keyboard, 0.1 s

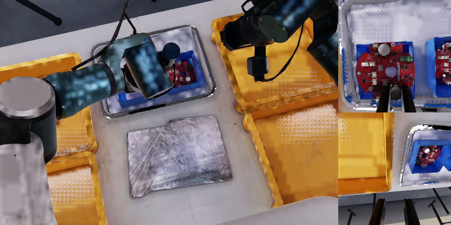R 171 689 459, -23 92 32, -95 -13 -30, 27. L -76 785 388, -13 94 31, 98 7 20, 15. Camera 875, 0 94 35, 100 0 0

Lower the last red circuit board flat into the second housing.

L> a1 f10 s1 x15
